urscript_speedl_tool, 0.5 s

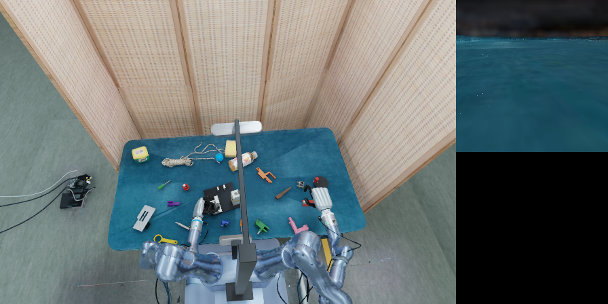R 370 1213 523, -73 60 32, -5 -52 85, 29, tips -31 99 111, -51 120 134, -52 87 95, -55 85 65, -70 83 53. L -76 1344 532, 95 0 31, -31 0 95, 40, tips 23 97 121, 45 125 139, 38 76 82, 48 74 63, 62 70 51. Camera 1406, -1 84 54, 100 1 0

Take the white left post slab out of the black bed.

speedl(in_tool([0.000, 0.000, 0.000, 0.00, 0.00, 0.00]), a=5) # right
rq_move(163) # right
set_thumb([0.000, 0.000, 0.000]) # right
set_index([0.000, 0.000, 0.000]) # right
set_middle([0.000, 0.000, 0.000]) # right
set_ring([0.000, 0.000, 0.000]) # right
set_little([0.000, 0.000, 0.000]) # right
speedl(in_tool([0.000, 0.000, -0.027, 0.00, 0.00, 0.00]), a=5) # left
rq_move(255) # left
set_thumb([0.000, 0.000, 0.000]) # left
set_index([0.000, 0.000, 0.000]) # left
set_middle([0.000, 0.000, 0.000]) # left
set_ring([0.000, 0.000, 0.000]) # left
set_little([0.000, 0.000, 0.000]) # left
